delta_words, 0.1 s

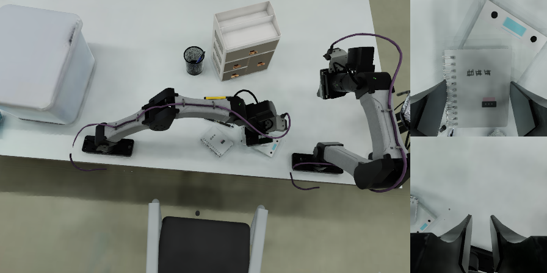R 441 831 483, -15 84 53, 96 0 27, 24. L 228 999 380, 57 82 -2, -3 -1 -100, 81. Camera 1036, 2 94 35, 100 -2 0

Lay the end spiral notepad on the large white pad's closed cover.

R right 0 tipaway 0 open 1 L right 10 down 4 near 2 ccw 1 tipright 2 close 41
